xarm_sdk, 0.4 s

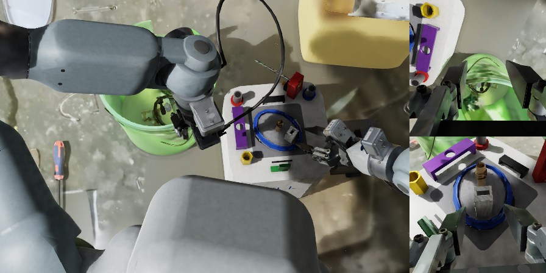R 416 -156 307, 34 68 -65, 89 -45 0, 43. L 345 86 420, -3 -2 -100, -57 82 0, 42. Camera -5 9 1450, 32 5 -95, 16 -99 0
right.set_servo_cartesian([415.5, -155.5, 307.2, 179.8, -49.7, 63.4])
right.set_gripper_position(358)
left.set_servo_cartesian([345.4, 86.2, 419.5, -179.9, -2.0, -145.4])
left.set_gripper_position(349)

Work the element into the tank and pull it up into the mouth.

right.set_servo_cartesian([422.7, -140.6, 292.3, 179.8, -49.8, 63.4])
right.set_gripper_position(352)
left.set_servo_cartesian([345.3, 86.3, 419.4, -179.9, -2.0, -145.4])
left.set_gripper_position(343)
